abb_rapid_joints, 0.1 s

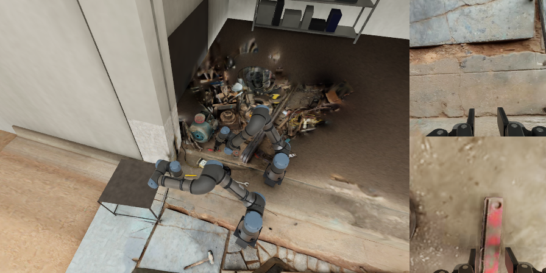R joints -81 -128 -116 -10 95 -199, 609 -290 216, 24 13 -96, -48 88 0, 37. L joints -79 -144 -56 -256 -90 -270, 603 262 327, -9 -2 -100, 98 19 -9, 29. Camera 35 817 1882, 34 -55 -76, -85 -53 0
T_ROB_R: MoveAbsJ [-80.6,-128.4,-116.0,-10.4,95.2,-198.6], vmax, fine, tool0;
T_ROB_R: g_MoveTo 36.7;
T_ROB_L: MoveAbsJ [-79.1,-144.0,-55.6,-255.7,-89.8,-270.5], vmax, fine, tool0;
T_ROB_L: g_MoveTo 29.2;

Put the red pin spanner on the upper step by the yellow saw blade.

T_ROB_R: MoveAbsJ [-80.6,-129.1,-115.5,-10.3,95.1,-198.6], vmax, fine, tool0;
T_ROB_R: g_MoveTo 36.9;
T_ROB_L: g_MoveTo 29.7;
